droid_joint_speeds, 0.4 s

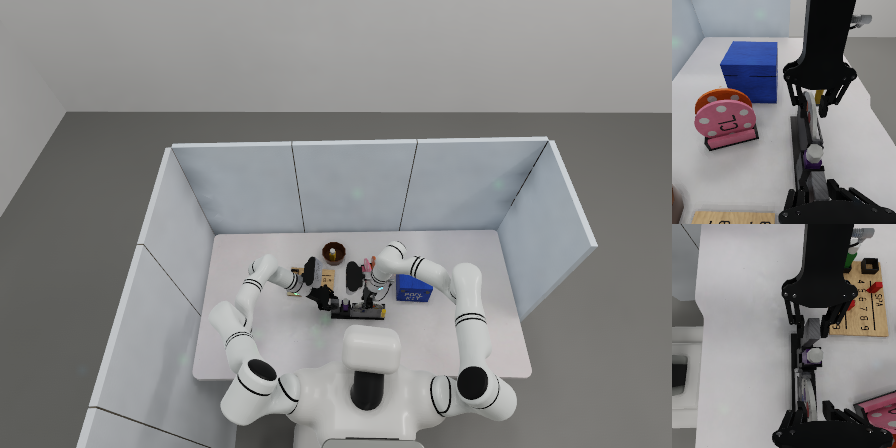R joints 78 96 -142 -57 -90 -69 142, 370 -21 112, 0 20 -98, 100 0 0, 25. L joints -45 -97 110 41 83 73 -87, 378 84 87, -1 -66 -76, -100 1 1, 29. Camera -181 45 1381, 57 3 -82, 2 -100 -2

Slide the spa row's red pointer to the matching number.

[-0.07, -0.17, 0.05, -0.23, 0.04, 0.00, 0.05, 0.58, 0.05, 0.11, 0.00, 0.30, 0.03, 0.00, -0.29, 0.52]
